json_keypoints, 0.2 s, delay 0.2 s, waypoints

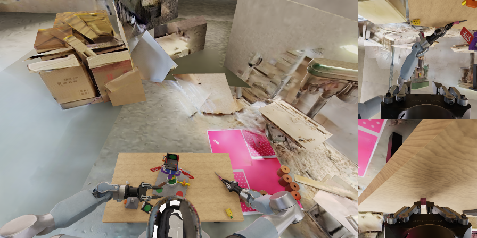R 514 -373 360, 70 52 -49, -59 81 3, 12. L 305 71 681, 3 -99 -15, 100 4 -3, 42. Camera -59 1 1676, 68 -3 -74, -1 -100 2
{"right": {"points": [430.0, -435.5, 418.9, 522.9, -385.4, 359.6, 504.4, -359.8, 360.6]}, "left": {"points": [300.8, 189.7, 699.6, 335.8, 72.4, 680.0, 273.8, 70.0, 682.0]}}

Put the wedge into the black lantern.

{"right": {"points": [420.4, -425.3, 459.3, 509.7, -370.6, 399.8, 497.9, -354.4, 400.4]}, "left": {"points": [300.5, 190.1, 700.2, 335.3, 73.0, 679.8, 273.8, 70.5, 682.1]}}
